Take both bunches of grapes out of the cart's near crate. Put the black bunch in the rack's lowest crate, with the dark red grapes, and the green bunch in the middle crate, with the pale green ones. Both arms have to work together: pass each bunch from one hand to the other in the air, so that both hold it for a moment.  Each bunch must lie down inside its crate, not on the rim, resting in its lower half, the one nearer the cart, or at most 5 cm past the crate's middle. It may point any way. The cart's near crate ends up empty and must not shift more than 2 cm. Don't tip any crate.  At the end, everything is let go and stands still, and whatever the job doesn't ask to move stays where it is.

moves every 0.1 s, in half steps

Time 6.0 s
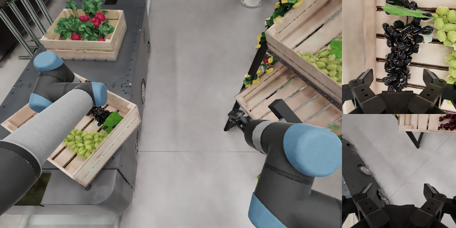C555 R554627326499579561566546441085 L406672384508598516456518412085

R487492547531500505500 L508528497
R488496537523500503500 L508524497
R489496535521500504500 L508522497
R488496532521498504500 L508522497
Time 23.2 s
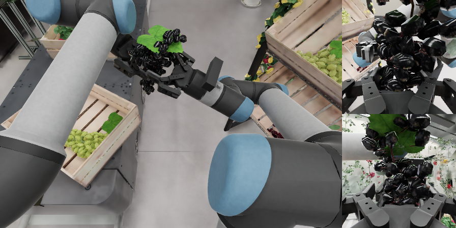C555 R487582355413461530535493593085 L490594355580539454450499413060

R488502505
R488502505
R488502505
R488502505
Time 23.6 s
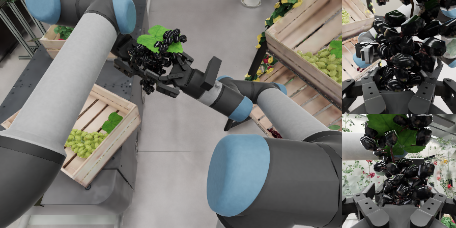C555 R486582355413461530535493593085 L490594355580539454450499413060

R491502504
R494502504500500500460
R494502504500500500460
R495504502500500500460
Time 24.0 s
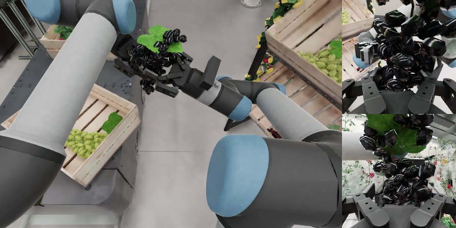C555 R486582355413461530535492593079 L490594355580539454450499413060

R495504502
R495504502498500499460
R496504500498500499460
R501504503498500499460
